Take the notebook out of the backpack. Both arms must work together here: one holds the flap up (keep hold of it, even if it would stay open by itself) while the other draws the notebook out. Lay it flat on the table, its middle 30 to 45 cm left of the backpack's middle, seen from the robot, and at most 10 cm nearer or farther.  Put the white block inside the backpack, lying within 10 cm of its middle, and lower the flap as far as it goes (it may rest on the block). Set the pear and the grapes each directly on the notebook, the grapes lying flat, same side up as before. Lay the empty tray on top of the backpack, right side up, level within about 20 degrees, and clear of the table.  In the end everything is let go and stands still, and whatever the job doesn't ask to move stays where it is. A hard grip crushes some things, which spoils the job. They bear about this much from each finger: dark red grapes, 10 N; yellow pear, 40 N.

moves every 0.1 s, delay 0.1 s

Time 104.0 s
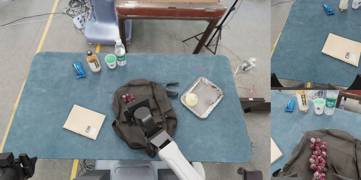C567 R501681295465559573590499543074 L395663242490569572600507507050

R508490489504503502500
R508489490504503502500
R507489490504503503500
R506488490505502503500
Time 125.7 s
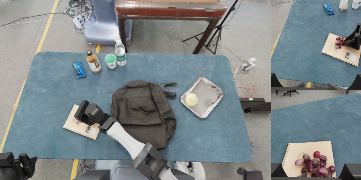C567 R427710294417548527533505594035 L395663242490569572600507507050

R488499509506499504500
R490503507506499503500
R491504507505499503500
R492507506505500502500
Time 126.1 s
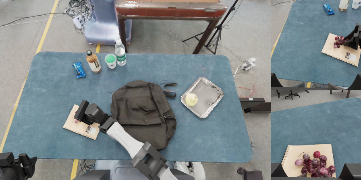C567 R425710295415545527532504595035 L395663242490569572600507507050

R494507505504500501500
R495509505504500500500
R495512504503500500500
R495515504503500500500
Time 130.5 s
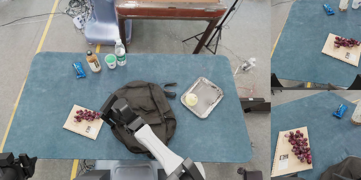C567 R468692297428555542553504585074 L395663242490569572600507507050

R538463508506509503500
R546464508506511502500
R538465509506510502500
R538464509506510502500
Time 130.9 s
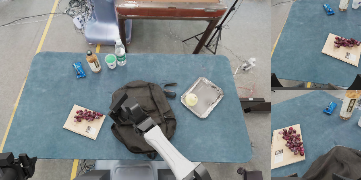C567 R478689298432556547559504581074 L395663242490569572600507507050

R540465508506511502500
R547466508506512502500
R538467509507511502500
R538467508506511502500
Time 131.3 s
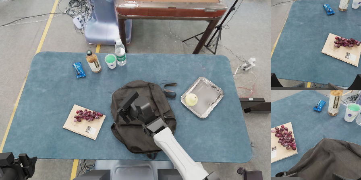C567 R492686300438557553567504574074 L395663242490569572600507507050

R540469506505511501500
R547469507505513501500
R539469508506511502500
R539469507507511501500
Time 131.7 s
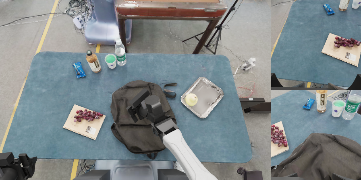C567 R503684302444559559574504567074 L395663242490569572600507507050

R541470505506511501500
R548471505505512500500
R539471506506510501500
R538471506507510500500
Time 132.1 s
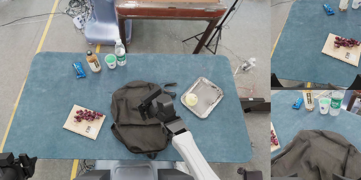C567 R516681303451560563581504559074 L395663242490569572600507507050

R541473504506510500500
R548473504506512499500
R539474505507510499500
R538474504507509499500
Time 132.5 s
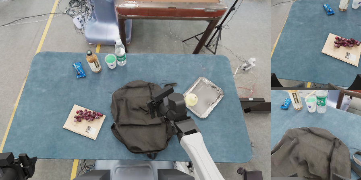C567 R526680304457561566586504551074 L395663242490569572600507507050

R541476503506510499500
R546476503506511499500
R547475503506512499500
R547475503506512498500
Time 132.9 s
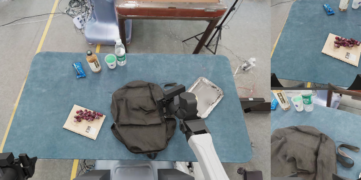C567 R539680305465563570591504542074 L395663242490569572600507507050

R544475503506511498500
R546474505507512498500
R547473506508512498500
R546472507508512497500
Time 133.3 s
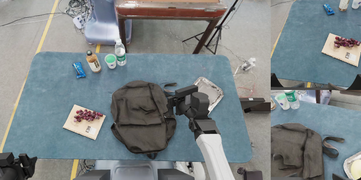C567 R552681306474565571595505530074 L395663242490569572600507507050

R547473507507512497500
R548472508507512497500
R548471510507512496500
R549473512507512496500
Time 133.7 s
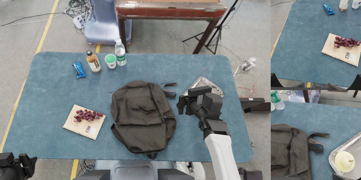C567 R566680306483566573598505518074 L395663242490569572600507507050

R550478511506513496500
R549480510505513496500
R542487511503511496500
R533491513503508496500
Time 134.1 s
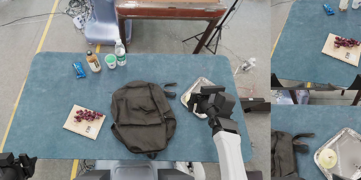C567 R581681308494567574600504505074 L395663242490569572600507507050

R527495513503506496500
R522491511504505496500
R518488512505504495500
R515486513506503495500
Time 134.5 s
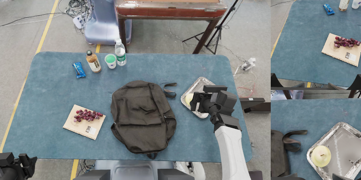C567 R584686308497571571600504501074 L395663242490569572600507507050

R513487513505502495500
R512488512505502496500
R512487512505502496500
R511486513506502496500
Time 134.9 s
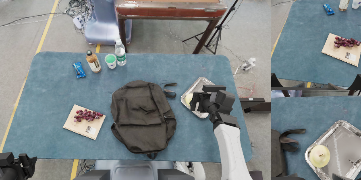C567 R585689309497572569600504500074 L395663242490569572600507507050

R511486513506502496500
R511486512506502496500
R510484511505502496500
R509483510506502496500
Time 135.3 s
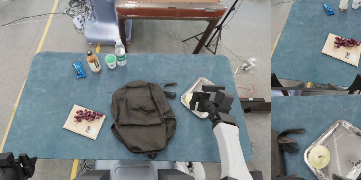C567 R586691310497572569600503500074 L395663242490569572600507507050

R509481510506502496500
R509480510506501496500
R509480510506501496500
R509480510506501496500
R508480510506501496500
R509480510506501496500
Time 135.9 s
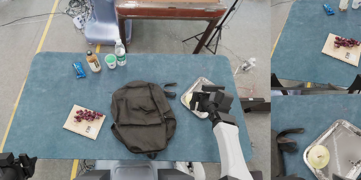C567 R586691310498572569600503500074 L395663242490569572600507507050

R508482509506501497500
R507483508505501497500
R507483508505501497500
R507483508505501497500
R507484507505501497500
R507484507505501497500
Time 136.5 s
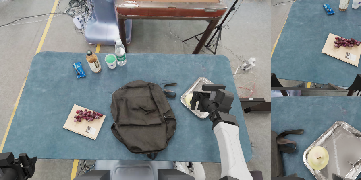C567 R586690311499572570600502500074 L395663242490569572600507507050

R506486506504501498500
R505487505504501498500
R505487505504501498500
R505489504504501498500
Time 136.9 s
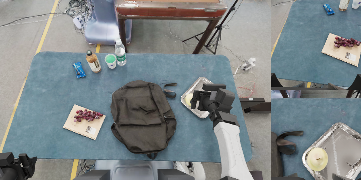C567 R587689311499571570600502500074 L395663242490569572600507507050

R505489504504501498500
R505489504504501498500
R505490503503501498500
R504490503503501498500
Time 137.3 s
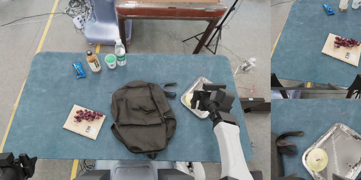C567 R587689312500571571600501500074 L395663242490569572600507507050

R504490503503501498500
R504490503503501498500
R504490503503501499500
R504494506504506498500
R504499508505510498500
R502508509505517498500
R499522505503522500500
R496531503502525501500
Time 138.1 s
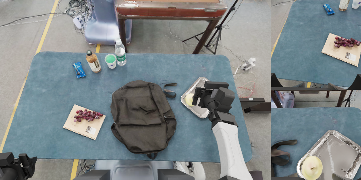C567 R589688317511563577599497488074 L395663242490569572600507507050

R498534502502527502500
R502535501500525502500
R503533499499522502500
R504528499499515501500
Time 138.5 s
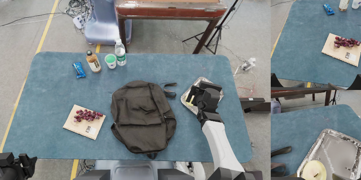C567 R588695321528560575594498466074 L395663242490569572600507507050

R503525499499510501500
R502524499498505501500
R500525499498503501500
R499524500498502502500
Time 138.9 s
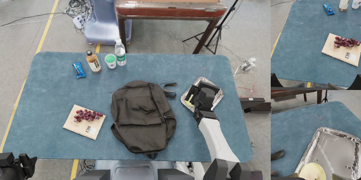C567 R590700323534559573592498460074 L395663242490569572600507507050

R499522499498501502500
R499520498498501502500
R499518498
R498517498
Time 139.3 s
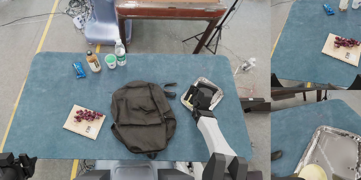C567 R591703324534559573591498459074 L395663242490569572600507507050

R498518498
R498517498
R497514497
R497510496
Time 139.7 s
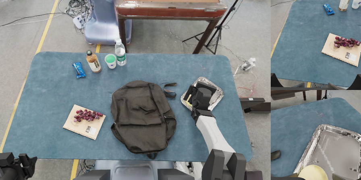C567 R591706325534560573591498459074 L395663242490569572600507507050

R497508496
R497507496
R497508496
R497508496
R497508496
R497508496
R497508496
R497508496
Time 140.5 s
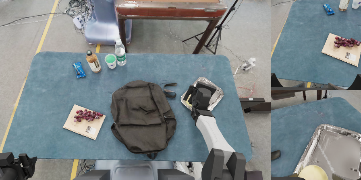C567 R591707325534560573591498459074 L395663242490569572600507507050

R497507496
R498504498
R499502499
R499502499
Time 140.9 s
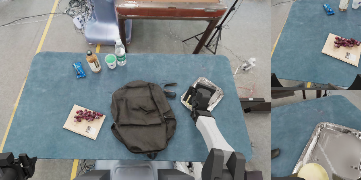C567 R590708324534561572591498459074 L395663242490569572600507507050

R499502499
R498502499
R498502499
R499502499
R500502499
R499502499
R499502499
R499502499
R499502499
R499502499
R499502499
R498503499
R496505498
R496506498
R496507497498499501500
R496509497496499501500
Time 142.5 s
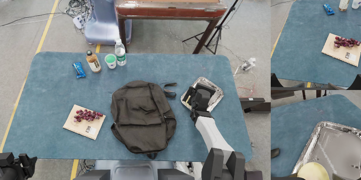C567 R590709324534560572591499458074 L395663242490569572600507507050

R497510498496498502500
R498508498496499501500
R499504500
R500498502
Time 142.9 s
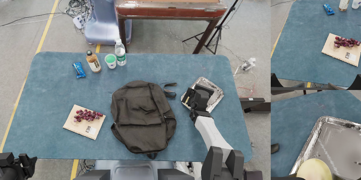C567 R589712323532564570591499459074 L395663242490569572600507507050

R501495503
R501495503
R501495503
R501495503
R501495503
R501495503
R501495503
R501494504
R501494504
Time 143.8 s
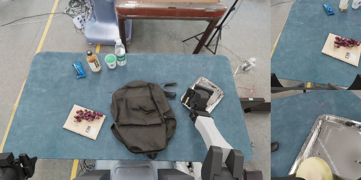C567 R589713322532565569591499459074 L395663242490569572600507507050

R501494504
R501494504
R501494504
R501494504
R501494504
R501494504
R501494504
R501494504
R501496503
R501498502
hold
